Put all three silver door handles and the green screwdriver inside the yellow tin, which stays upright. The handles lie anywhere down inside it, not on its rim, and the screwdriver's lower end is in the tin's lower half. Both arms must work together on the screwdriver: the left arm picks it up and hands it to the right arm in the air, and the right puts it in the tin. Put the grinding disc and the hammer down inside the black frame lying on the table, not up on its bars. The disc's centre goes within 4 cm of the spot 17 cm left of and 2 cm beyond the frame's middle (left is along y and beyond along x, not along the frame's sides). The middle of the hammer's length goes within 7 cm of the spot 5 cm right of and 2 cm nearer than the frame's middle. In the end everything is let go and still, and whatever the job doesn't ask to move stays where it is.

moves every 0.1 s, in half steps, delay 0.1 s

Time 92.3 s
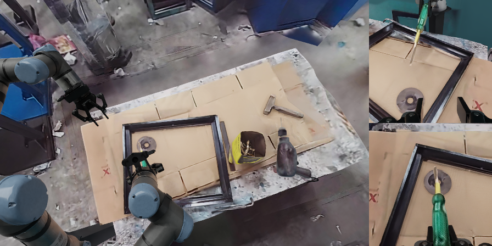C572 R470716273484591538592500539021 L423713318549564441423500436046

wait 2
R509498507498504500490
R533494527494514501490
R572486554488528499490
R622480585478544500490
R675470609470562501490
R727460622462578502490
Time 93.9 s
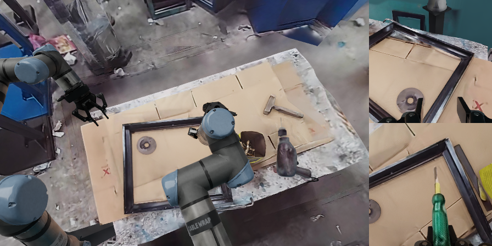C572 R531704299498599511595505468021 L423713318549564441423500436046

R732448486467574512490
R731448474469574511490
R710450469471568511490
R662462470479554508490
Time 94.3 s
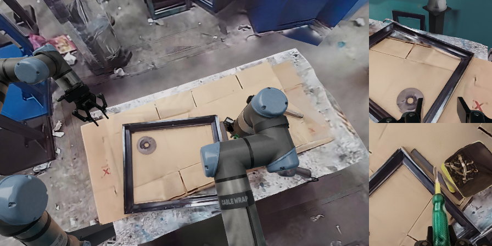C572 R558698298495600499581503441021 L423713318549564441423500436046

R608474478485536506490
R563486485490520503490
R533494492494510503490
R516498496
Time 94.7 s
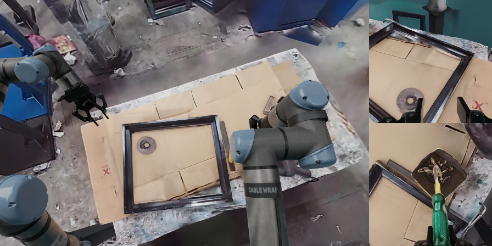C572 R573694295492599493569500427021 L423713318549564441423500436046

R508500497
R504502498
hold
hold
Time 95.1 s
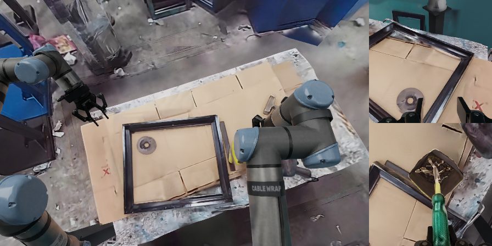C572 R575694295491599492568500426021 L423713318549564441423500436046

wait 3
R498524504
R497582512500504500490
R498656516500506500490
R497720512500510500490
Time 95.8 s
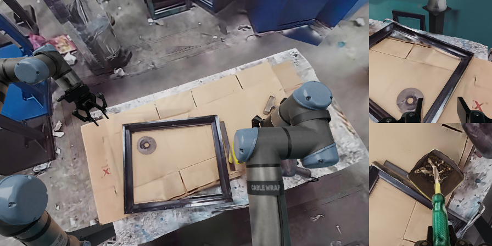C572 R575697295491599491567500426021 L423713318549564441423500436046

R498746498500510500490
R499718490500510500490
R500656486502508500490
R501596488
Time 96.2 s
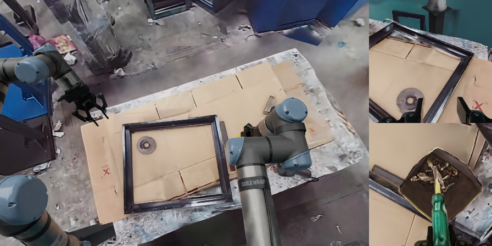C572 R575724296490599492565500424021 L423713318549564441423500436046

R501550492
R500524496
R500510498
hold
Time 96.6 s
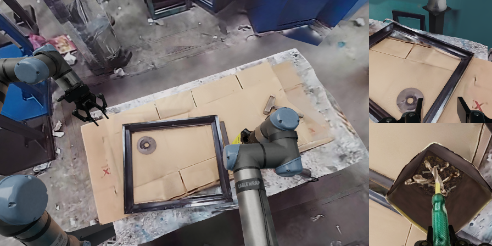C572 R575733295490599492563500423021 L423713318549564441423500436046

hold
R500494502
R500494502
R500494502
R500494502
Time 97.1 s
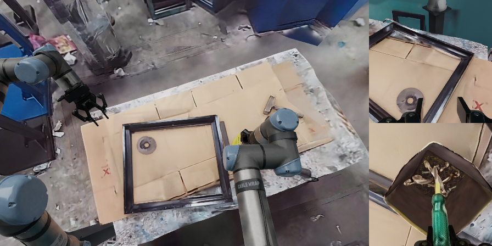C572 R575734295490599493563500422021 L423713318549564441423500436046

R500496502
hold
hold
hold
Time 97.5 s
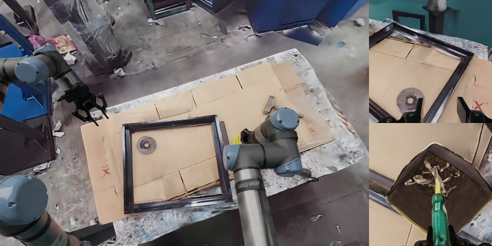C572 R575733295490599493563500422021 L423713318549564441423500436046

hold
hold
R500502498498500500515
R500500498498500500515
R500498498498500500515
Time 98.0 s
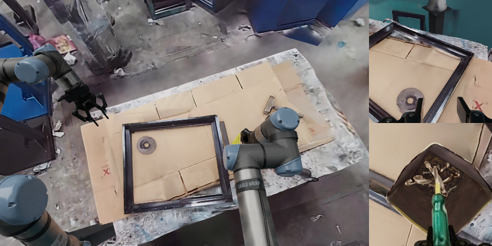C572 R575733295490599493563500422021 L423713318549564441423500436046

R500496500500500500515
R502472504500498498515
R503450506
R519414526507488491500
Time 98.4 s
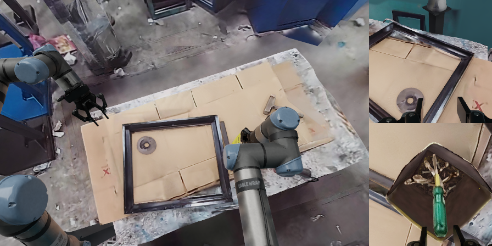C572 R575732295491599492563500422036 L423713318549564441423500436046

R531384547515480486500
R548368569522472479500
R560360586527464475500
R558374584527466475500
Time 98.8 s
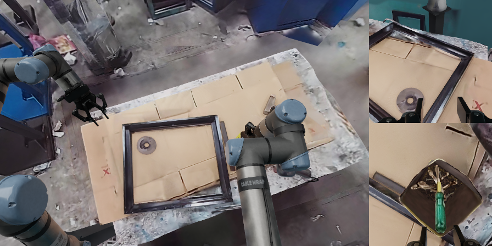C572 R579720300496600496568500427036 L423713318549564441423500436046

R553390579526468477500
R538424556518476484500
R524452536511484489500
R514474521505492493500
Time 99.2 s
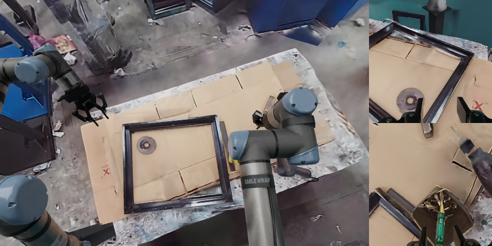C572 R585707309505600507577501437036 L423713318549564441423500436046

R507488511
R505494506
hold
hold
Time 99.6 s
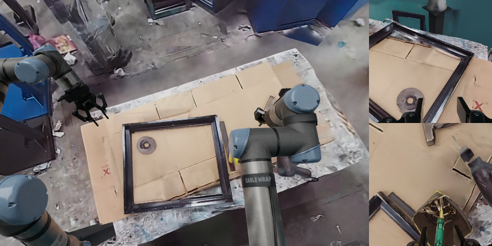C572 R586704311507599509579500439036 L423713318549564441423500436046

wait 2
R506514517502498500500
R525552564506494499500
R554608627512488497500
R591674685517482494500
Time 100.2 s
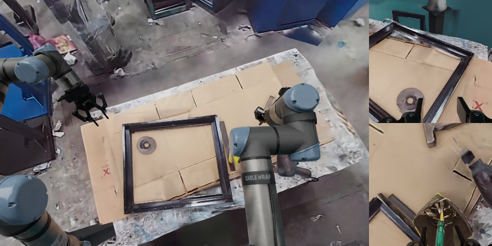C572 R587706314507599509580500440036 L423713318549564441423500436046

R582654662515484494500
R609700683519480490500
R585654631513486492500
R609694645515482490500
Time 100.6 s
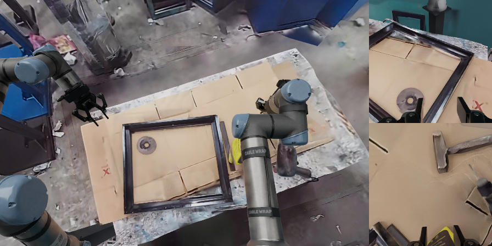C572 R598725334509598517584502445036 L423713318549564441423500436046

R582650606511488493500
R601682612513484491500
R604690603515486488500
R594672586513486489500
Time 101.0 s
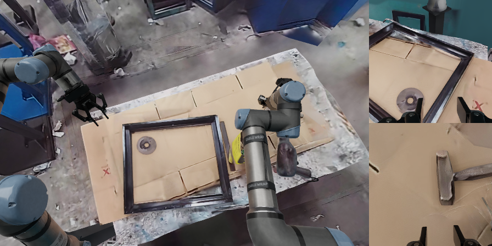C572 R609746349511597522587501451036 L423713318549564441423500436046

R571628559509490491500
R544582535506494495500
R524544517
R511520509
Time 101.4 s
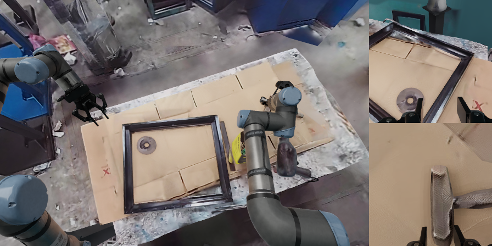C572 R618763357514595527589500455036 L423713318549564441423500436046

R506510503
R502504502
hold
hold
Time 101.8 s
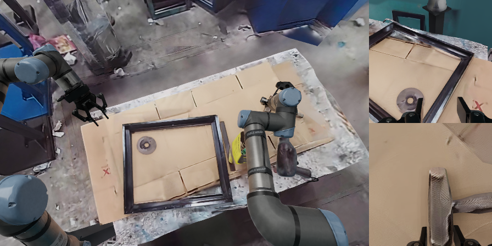C572 R619765358514595527589500455036 L423713318549564441423500436046

hold
hold
R500508500500500500520
R502516500500500500520
R502524500500500500520
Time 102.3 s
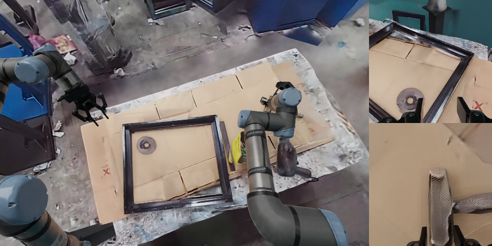C572 R619765358514595528589500455036 L423713318549564441423500436046

R504530500500500500520
R504532500500500500513
R504530500
R504526500
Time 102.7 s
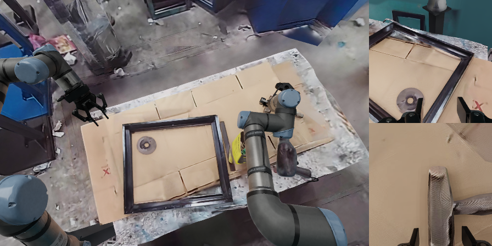C572 R620768358514595528589500455056 L423713318549564441423500436046

R504524502
R504522504
R502520504
R503516506
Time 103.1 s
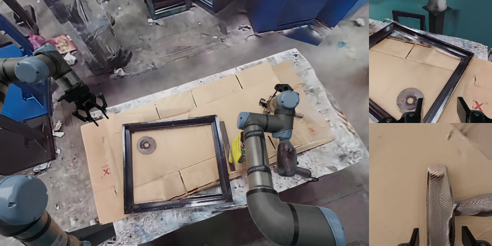C572 R620771359514595528589500455056 L423713318549564441423500436046

R503514506
R503514506
R503512506
R502512504
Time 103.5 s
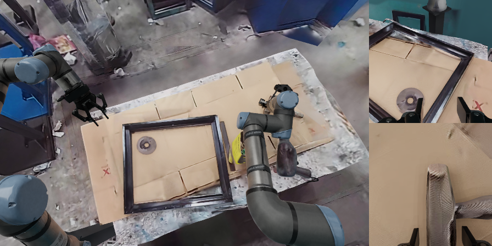C572 R620773359514595528589500455056 L423713318549564441423500436046

R502510504
R502508504
R502508504
R502508504
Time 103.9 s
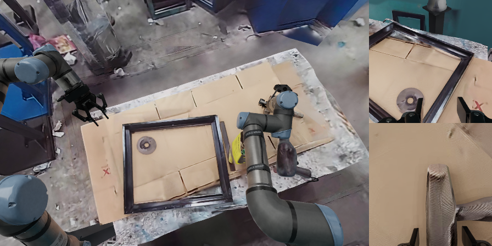C572 R621774360514595528589500455056 L423713318549564441423500436046

R502508504
R502508504
R502508504
R502508504
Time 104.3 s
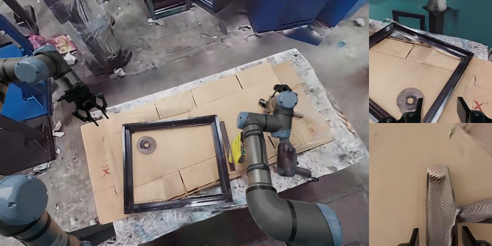C572 R621775360514595528589500455056 L423713318549564441423500436046

R502508504
R502508504
R502506502
R500504502
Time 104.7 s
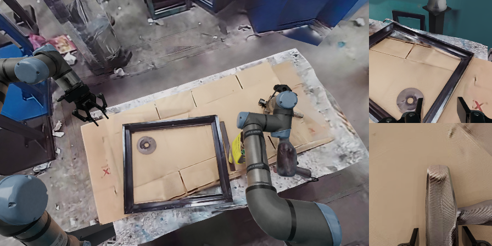C572 R621776361514595528589500455056 L423713318549564441423500436046

hold
hold
hold
R500502500500500500460
R500502500500500500460
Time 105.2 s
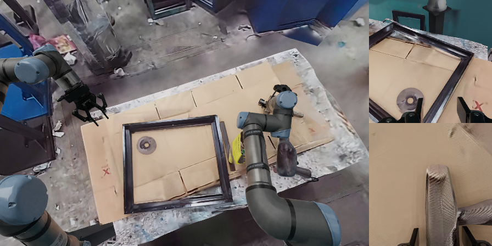C572 R621776361513595528589500455056 L423713318549564441423500436046

R500500500500500500460
hold
R500500500500500500460
R500500500500500500461
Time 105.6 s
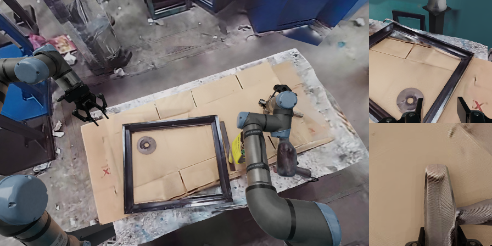C572 R621776361514595528589500455040 L423713318549564441423500436046

R500500500500500500461
R500500500500500500461
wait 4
R500476500
R500452500
R500408500
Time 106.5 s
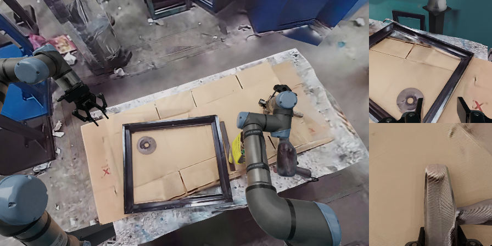C572 R621776361514595528589500455040 L423713318549564441423500436046

R500364502
R500330504
R500314502
R500350502
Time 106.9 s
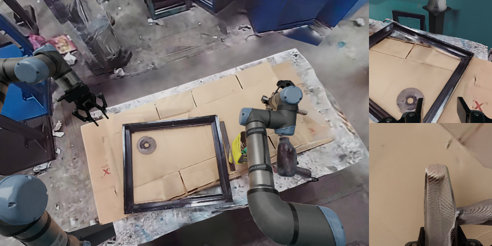C572 R621764361513595527589500455040 L423713318549564441423500436046

R500346502
R500340500
R500326500
R500358500
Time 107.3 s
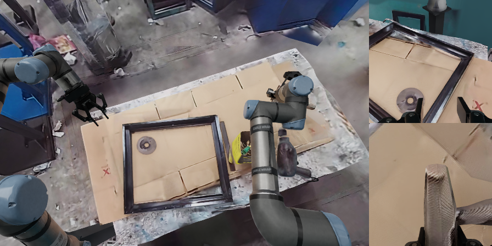C572 R621746361513595527589500455040 L423713318549564441423500436046

R500352500
R500368500
R500374500
R500402500
